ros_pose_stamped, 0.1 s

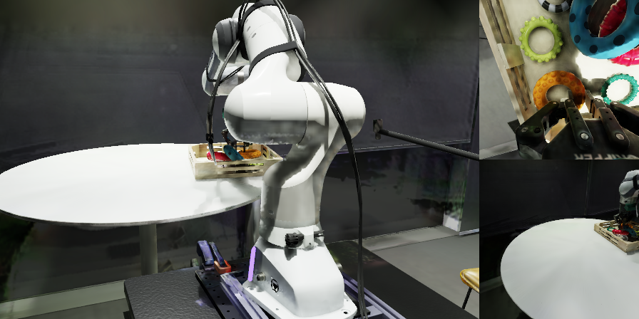R 731 -205 25, -1 -1 -100, 39 92 -2, 26. Camera -641 381 359, 89 -38 -23, -39 -92 0
pose: {position: {x: 0.7312, y: -0.2052, z: 0.0248}, orientation: {x: -0.202, y: -0.979, z: 0.008, w: 0.006}}
gripper: {position: 0.0256}

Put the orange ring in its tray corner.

pose: {position: {x: 0.7387, y: -0.2078, z: 0.0198}, orientation: {x: -0.193, y: -0.981, z: -0.001, w: 0.004}}
gripper: {position: 0.0005}
